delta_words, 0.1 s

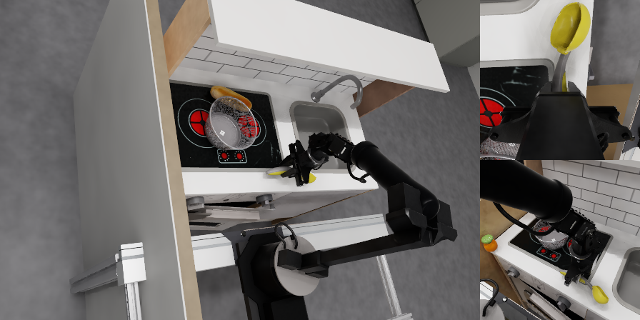R 524 661 332, -3 100 -2, 16 -2 -99, 19. Camera 697, 48 79 39, 86 -52 0

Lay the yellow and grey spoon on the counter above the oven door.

R right 1 down 7 near 1 tipaway 0 close 18
